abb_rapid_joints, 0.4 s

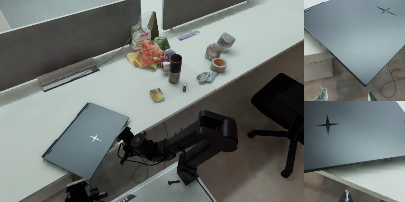R joints 44 70 11 28 19 9, 251 -125 50, 78 35 -51, 41 -91 1, 0. L joints -88 84 22 -4 -64 -60, 164 94 48, 89 -14 -42, -17 -99 -2, 45. Camera -183 -14 852, 56 -34 -76, -52 -86 0
T_ROB_R: MoveAbsJ [44.0,69.8,11.0,27.5,18.9,8.9], vmax, fine, tool0;
T_ROB_R: g_MoveTo 0.0;
T_ROB_L: MoveAbsJ [-87.7,83.8,21.6,-3.7,-64.2,-60.0], vmax, fine, tool0;
T_ROB_L: g_MoveTo 44.6;

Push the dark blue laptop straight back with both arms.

T_ROB_R: MoveAbsJ [45.7,74.0,12.0,30.8,20.2,10.0], vmax, fine, tool0;
T_ROB_L: MoveAbsJ [-89.3,88.7,23.1,-0.2,-66.2,-60.6], vmax, fine, tool0;
T_ROB_L: g_MoveTo 44.5;
